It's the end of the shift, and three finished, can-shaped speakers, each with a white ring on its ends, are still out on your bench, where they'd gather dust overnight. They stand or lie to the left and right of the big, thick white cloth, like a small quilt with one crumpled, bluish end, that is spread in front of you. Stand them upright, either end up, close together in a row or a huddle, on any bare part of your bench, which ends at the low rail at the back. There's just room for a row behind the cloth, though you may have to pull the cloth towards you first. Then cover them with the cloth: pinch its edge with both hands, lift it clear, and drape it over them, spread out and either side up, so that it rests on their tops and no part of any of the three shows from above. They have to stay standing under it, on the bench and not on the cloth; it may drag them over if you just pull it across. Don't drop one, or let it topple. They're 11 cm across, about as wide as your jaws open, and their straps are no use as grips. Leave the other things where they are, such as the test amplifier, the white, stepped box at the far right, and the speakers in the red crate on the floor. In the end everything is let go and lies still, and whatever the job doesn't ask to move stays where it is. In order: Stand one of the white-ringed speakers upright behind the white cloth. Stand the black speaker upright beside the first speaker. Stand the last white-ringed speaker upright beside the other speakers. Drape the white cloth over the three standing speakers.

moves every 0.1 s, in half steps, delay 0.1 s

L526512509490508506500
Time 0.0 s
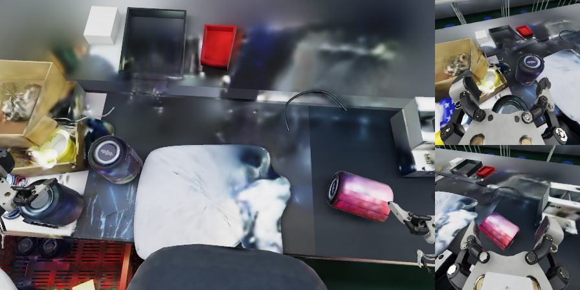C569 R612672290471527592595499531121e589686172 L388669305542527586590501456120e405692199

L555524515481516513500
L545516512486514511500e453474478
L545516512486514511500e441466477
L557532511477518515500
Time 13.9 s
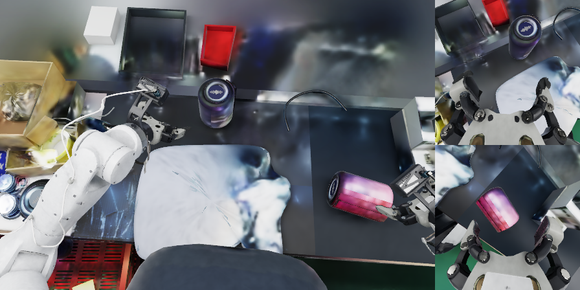C569 R605679291474577558577479561121e617656180 L464678339538564566587500451120e390670246

R492512500483490485500e525448525 L436496463
R494508500490494490500e517458515 L457496474
R496510500487494489500 L459496474502502502500e458478458
R494512500483492487500 L448496466e451470444
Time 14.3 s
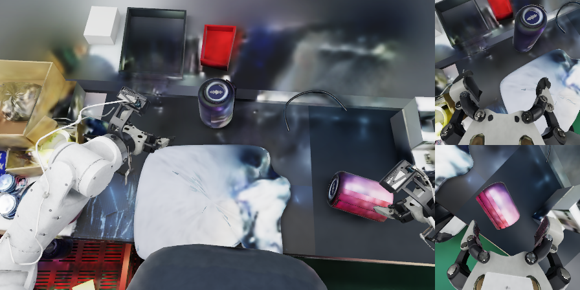C569 R604681291479584550571479567121e621648184 L455677332538564566587500450120e381668237

R492512502483490485500 L434496461
R496510500489494488500 L457498474
R494510500490494490500 L457498474
R494514500485492487500 L448498464
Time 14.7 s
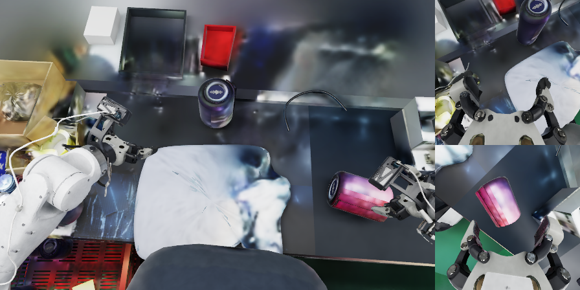C569 R603683292484590541566479572121e623642190 L444677326539564566586500450120e373663226

R492514502483490485500 L438498461500502500500
R494510500488494491500 L457500474
R496510500487494489500 L455498474
R496514500485492485500 L448496464
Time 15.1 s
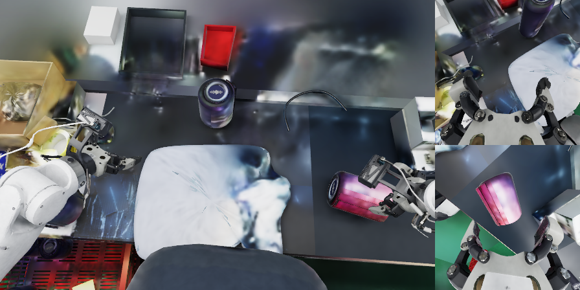C569 R602685292491595531560480578121e625636197 L435677319540564565586500448120e369659214

R492516500483492485500 L438498461
R494512500490494490500 L457500474
R496512500490494490500 L457498474500500500500
R496514500485492487500 L448498464
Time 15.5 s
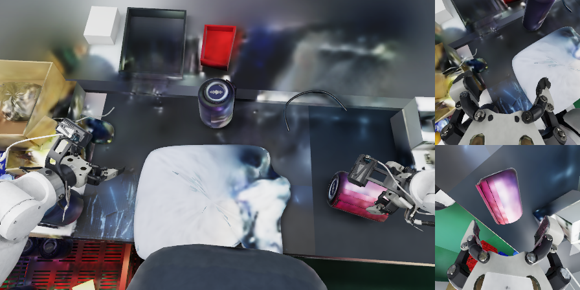C569 R601687292498597522554482582121e625631204 L425677312540564565585500448120e370662202

R492516500483490483500 L436498461
R496512500487494489500 L457498474
R496512500488494491500 L457496476
R496514500485492487500 L446498467502502500500
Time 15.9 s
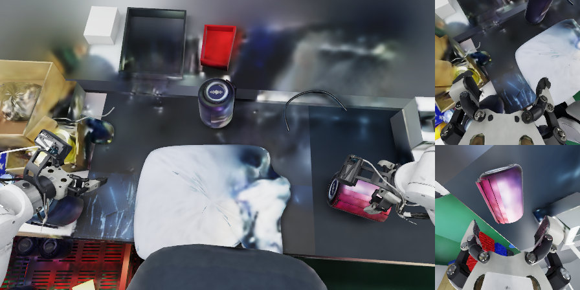C569 R600689292506599513548486587121e624625212 L415677306541565565585500447120e374665193

R492516500483490485500 L434498461
R496512500489494488500 L453498474
R496512500489494488500 L453498474
R496514500485492485500e476448547 L444500465e506484460
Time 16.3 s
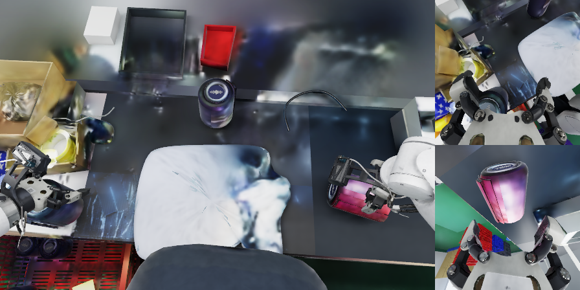C569 R599692293515599505542489590121e622620220 L406677299542564565584501446120e378667186

R494516500483492485500e469438558 L432502461e504476456
R502506502489496488500 L453502474498498500500
R498506502489494488500 L455504474
R496512502485492485500 L446506465500502500500
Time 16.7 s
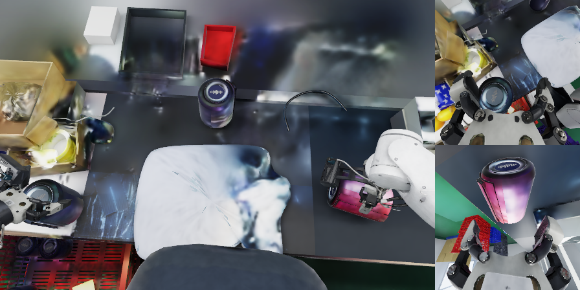C569 R597694293524597496536495593121e617612229 L396677292542564564584500445120e379664179

R494516500483490485500e455454556 L436508463
R496512500487494489500e458452542 L453506474e501476472
R506500500496498492500 L463508478e501476474
R504498502 L465512478
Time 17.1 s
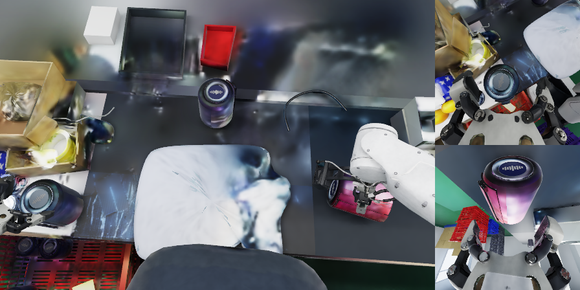C569 R596697293532594489531500595121e610605237 L387679286543564564583500444120e381662174

Re484472503 L467510482
Re476462505 L473506485
R504494500 L479506489
L482504491
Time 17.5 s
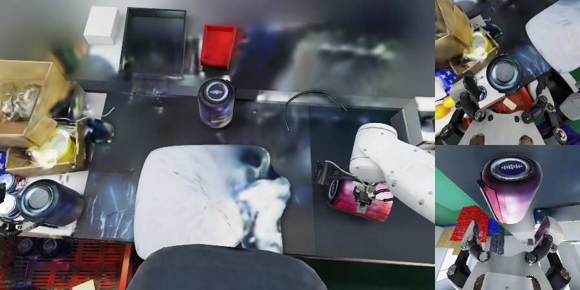C569 R597696293533594489531500595121e608601238 L381681283543564564583500444120e382660172

L486504491e500488492
Re472462507 L486502491e498488492
Re468458510 L486504491
R506496500 L486502495
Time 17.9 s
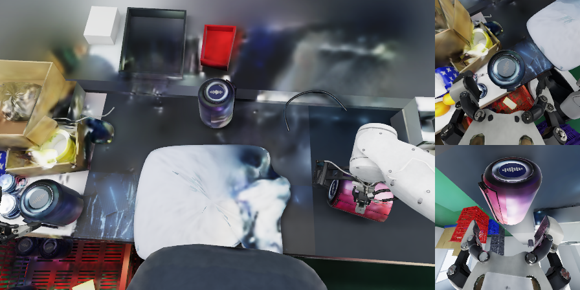C569 R596697293532594489531500595121e606598239 L379682281543564564583500445120e382659170

L490502494
L494500496
Re486482503 L496498500
Re486484503 L496496500
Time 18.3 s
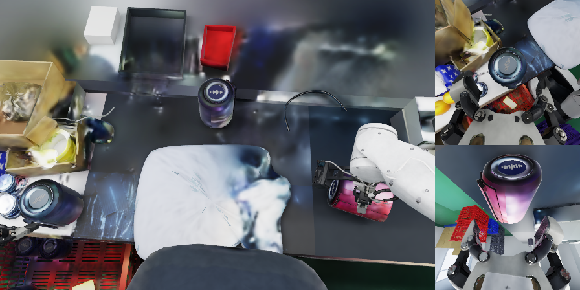C569 R596697293533594489531500595121e604597239 L377683280542565564583500445120e382659170

L498496500
hold
hold
hold
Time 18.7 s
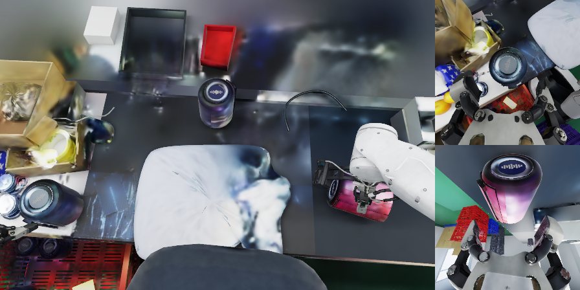C569 R597696293533594489531500595121e603595239 L377682280542564564583500445120e382659170

hold
hold
hold
R514518503 L506522510
R528536505500504500500 L513546519
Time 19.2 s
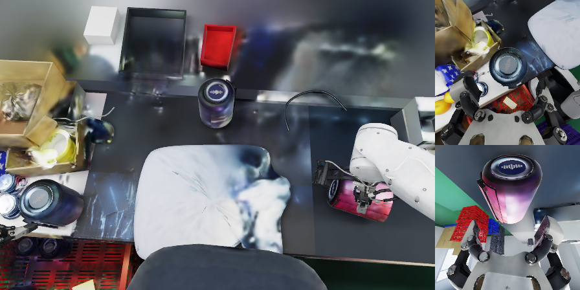C569 R597697293533594489531500595121e603595240 L377683280542564564584500445120e382659170

R532552496 L521552525
R524552493 L519544523
R514538493 L515530517
R512530495 L511522512e496500504
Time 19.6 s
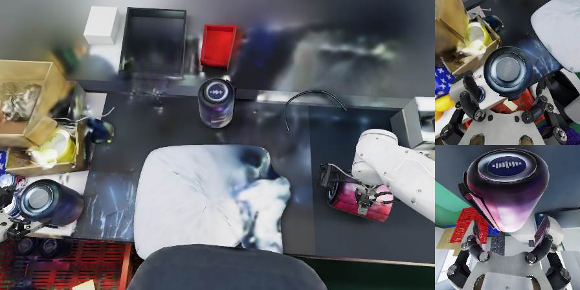C569 R601705293532594489532500595121e605600241 L380692284542565564584500445120e384665173

R512528497 L508520510e492492500
R512526495 L506522506
R510522498 L506516506
R508518498 L504508504
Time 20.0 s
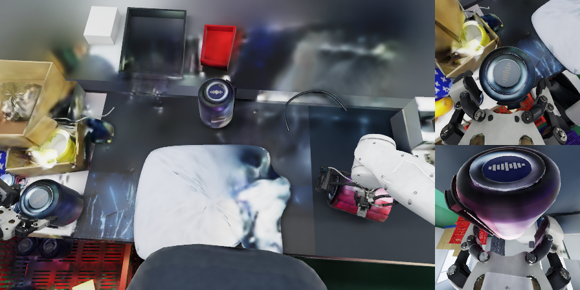C569 R603710292532594489533500595121e605602242 L381696286542564564584500445120e384665173

R508516498 Le488482497
R508514498 Le486476495
R508514498 L500506496
R508516498
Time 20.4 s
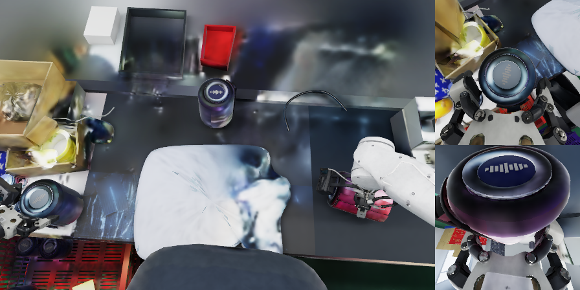C569 R604713292532594489533500595121e606604243 L381696286542564565584500445120e383663173

R506510500500500500463 L500502500500502500464
R504504500500500500463 L500500502500502500464e492488500
R502502500500500500471 L502502500500502500469e492486498
R502502500500500500471 L502502500500500500469
